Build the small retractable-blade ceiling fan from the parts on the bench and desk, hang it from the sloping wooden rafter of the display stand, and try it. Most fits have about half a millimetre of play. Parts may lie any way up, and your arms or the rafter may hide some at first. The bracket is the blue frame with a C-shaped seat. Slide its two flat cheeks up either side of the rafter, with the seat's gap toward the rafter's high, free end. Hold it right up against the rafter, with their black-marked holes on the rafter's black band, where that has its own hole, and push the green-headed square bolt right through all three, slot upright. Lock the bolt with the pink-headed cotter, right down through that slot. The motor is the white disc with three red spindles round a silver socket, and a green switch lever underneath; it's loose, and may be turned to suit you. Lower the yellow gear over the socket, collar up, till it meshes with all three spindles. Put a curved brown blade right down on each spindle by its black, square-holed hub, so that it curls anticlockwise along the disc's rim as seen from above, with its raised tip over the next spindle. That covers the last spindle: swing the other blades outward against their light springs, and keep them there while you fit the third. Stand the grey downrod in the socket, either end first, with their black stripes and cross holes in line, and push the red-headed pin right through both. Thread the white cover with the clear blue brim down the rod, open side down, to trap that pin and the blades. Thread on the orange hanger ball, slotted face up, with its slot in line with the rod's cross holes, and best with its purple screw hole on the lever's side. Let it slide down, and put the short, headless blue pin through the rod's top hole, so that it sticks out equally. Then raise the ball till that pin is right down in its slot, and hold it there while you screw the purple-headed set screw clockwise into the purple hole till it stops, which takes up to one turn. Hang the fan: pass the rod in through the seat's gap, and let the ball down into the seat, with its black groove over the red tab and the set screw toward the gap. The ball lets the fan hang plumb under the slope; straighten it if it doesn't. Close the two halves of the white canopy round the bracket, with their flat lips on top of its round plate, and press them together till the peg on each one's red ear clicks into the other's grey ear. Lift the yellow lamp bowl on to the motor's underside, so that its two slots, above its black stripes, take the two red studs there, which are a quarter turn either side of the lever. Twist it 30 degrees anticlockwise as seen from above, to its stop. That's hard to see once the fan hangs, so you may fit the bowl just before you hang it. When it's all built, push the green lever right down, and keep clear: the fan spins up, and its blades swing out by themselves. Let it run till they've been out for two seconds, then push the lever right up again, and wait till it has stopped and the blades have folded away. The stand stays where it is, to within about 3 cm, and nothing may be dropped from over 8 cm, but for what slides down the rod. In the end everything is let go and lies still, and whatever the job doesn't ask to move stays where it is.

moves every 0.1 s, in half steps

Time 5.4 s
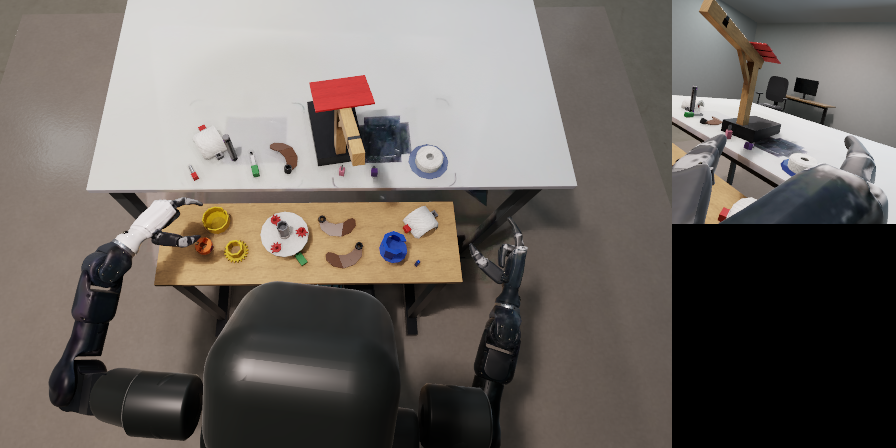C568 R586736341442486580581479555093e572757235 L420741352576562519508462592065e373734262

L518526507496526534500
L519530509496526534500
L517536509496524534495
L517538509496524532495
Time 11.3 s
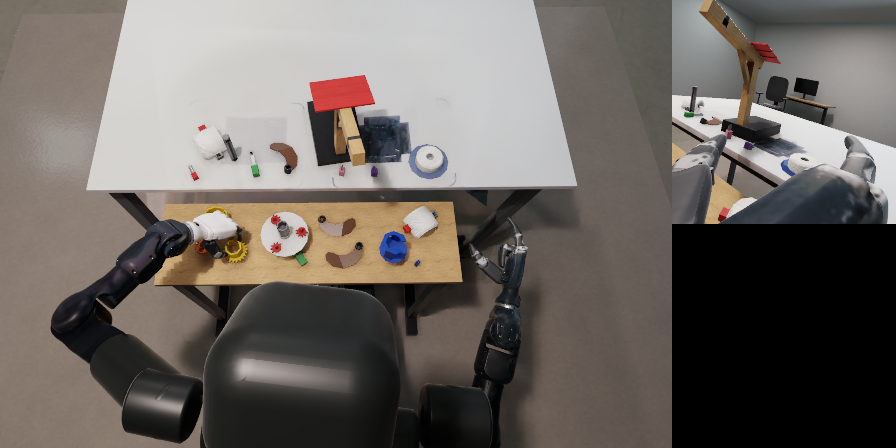C568 R586736341442486580581479555093e572757235 L432779350520596483562501578041e375722290

L549404521504492498490
L563406525506492498490
L575412526506492498490
L588416527504492498490
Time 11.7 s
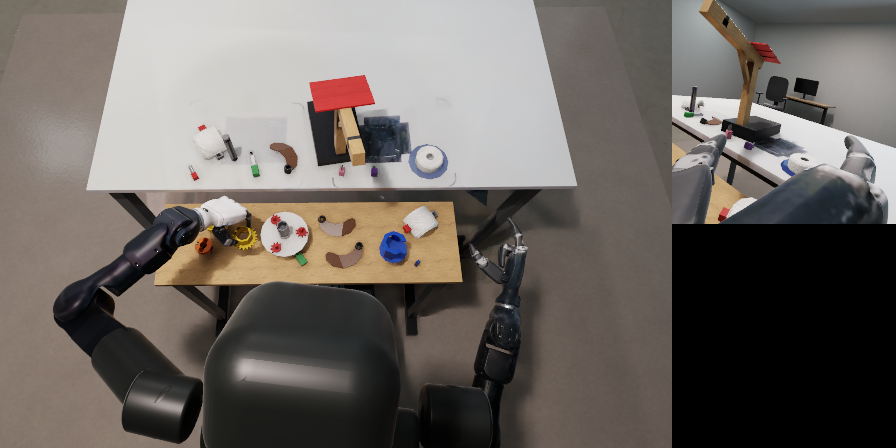C568 R586736341442486580581479555093e572757235 L442764354521597485555501583041e378719296

L596422529504492498490
L602424531506492496490
L587454523504494496490e575532548
L569480516504496498490e575556524
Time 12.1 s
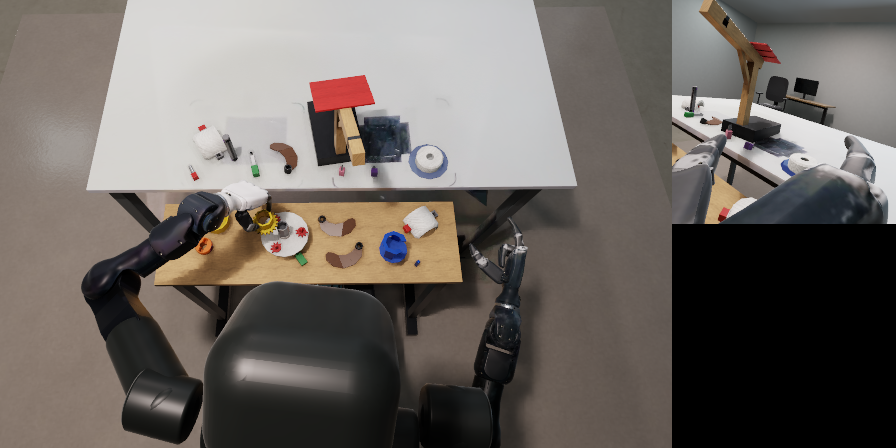C568 R586736341442486580581479555093e572757235 L456753359521597490549498587041e388721307

L556500505498494494490
L546510496496496494490
L534510498498496496490
L522506499
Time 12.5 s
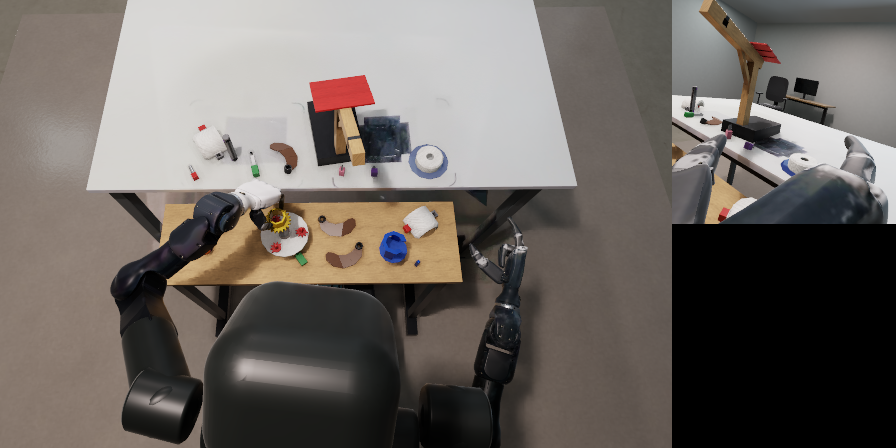C568 R586736341442486580581479555093e572757235 L464754360523597490547498588041e397729308

L512510497
L504514500
L500518502e513522489
L500518500e515524487
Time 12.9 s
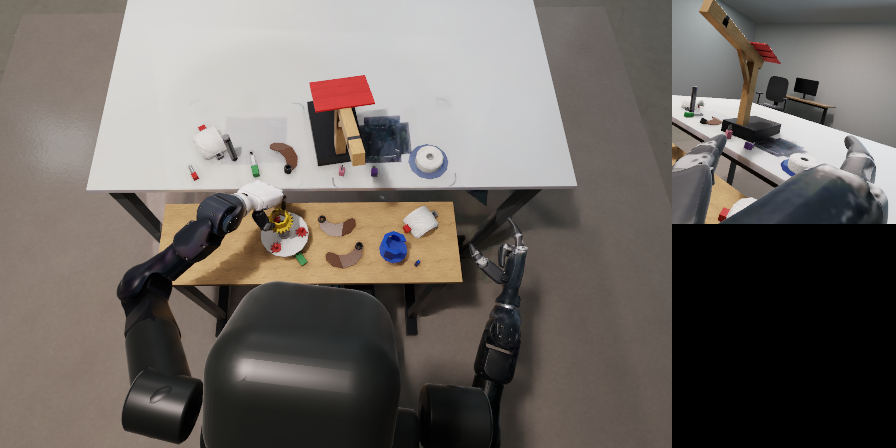C568 R586736341442486580581479555093e572757235 L464756360523597491546497589041e399731307

L504516496
L502512496
L500504498
hold
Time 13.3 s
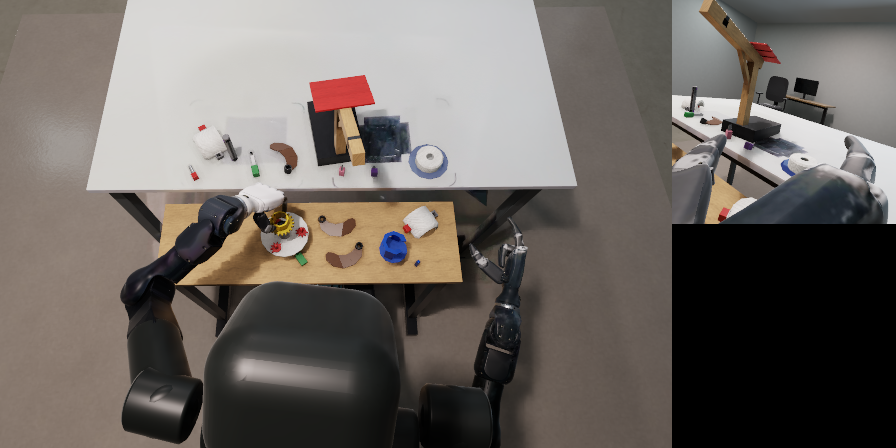C568 R586736341442486580581479555093e572757235 L464758360524597490546498589041e400733306

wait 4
L500504500
L502508500498500498490
L502510500
L502510502
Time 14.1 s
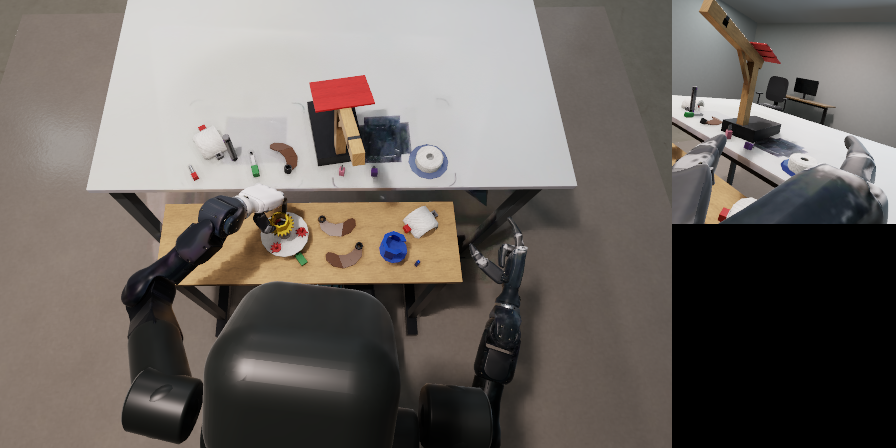C568 R586736341442486580581479555093e572757235 L464759360524597489546499589041e401734305

L502510500
L502508500e512514491
L502508500e512516491
L504508498
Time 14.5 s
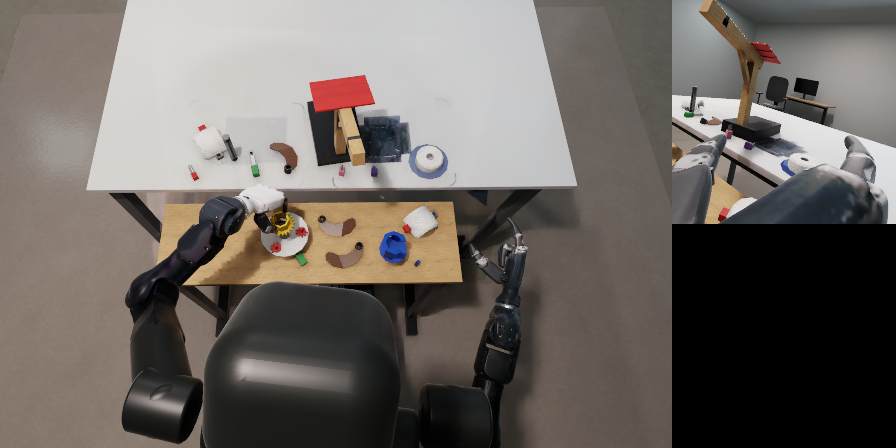C568 R586736341442486580581479555093e572757235 L465760360524596489546498589041e402736304

L504508498
L500506500
L500508500
L500510500
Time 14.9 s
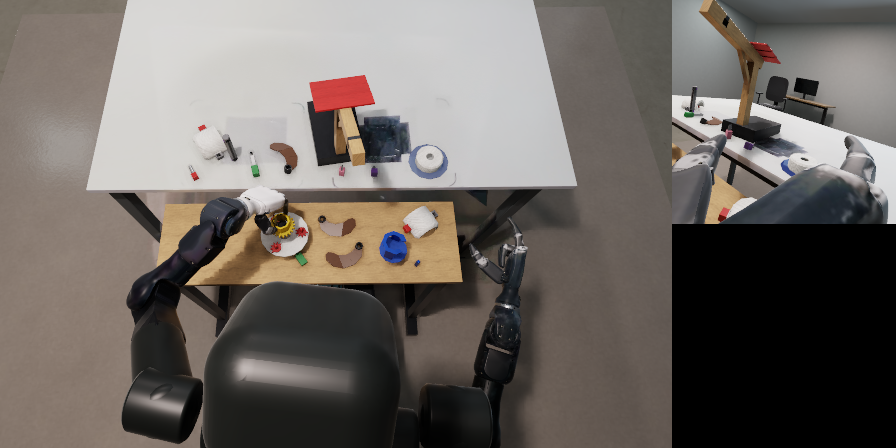C568 R586736341442486580581479555093e572757235 L465761360524596489546499589041e402736304

L500508500
L500504500e506508494
hold
hold
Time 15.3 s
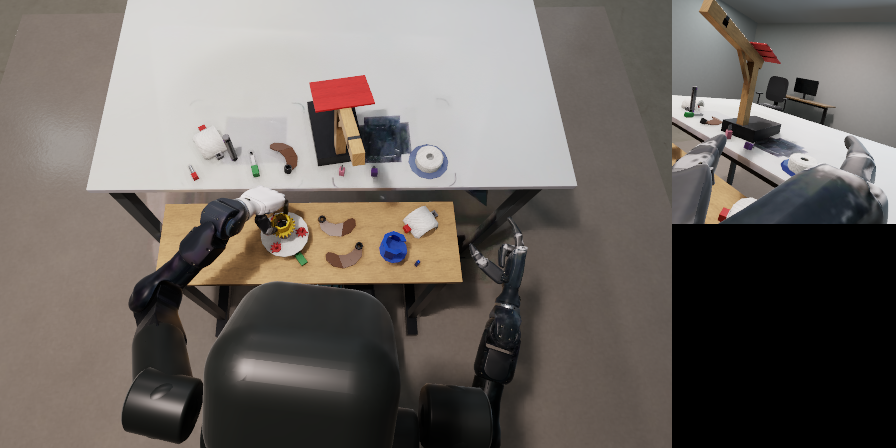C568 R586736341442486580581479555093e572757235 L465762360525596489546498589041e403738303

hold
hold
L500514500
L500528500
L502524498
